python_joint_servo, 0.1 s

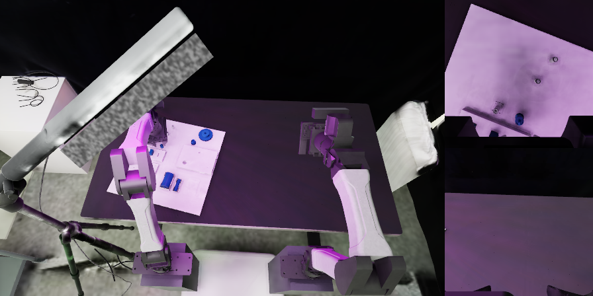R joints 1 73 73 -41 0 0, 343 -243 239, 75 2 -66, 2 -100 0, 73. L joints 8 123 100 -47 0 0, 446 315 54, 32 5 -95, 15 -99 -1, 35. Camera -105 27 998, 50 3 -87, 3 -100 -2
right.servo_j([0.016, 1.277, 1.267, -0.708, 0.000, -0.003])
right.gripper.move(0.073)
left.servo_j([0.146, 2.155, 1.741, -0.828, -0.005, -0.003])
left.gripper.move(0.035)

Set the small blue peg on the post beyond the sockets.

left.servo_j([0.148, 2.166, 1.762, -0.823, -0.004, -0.007])
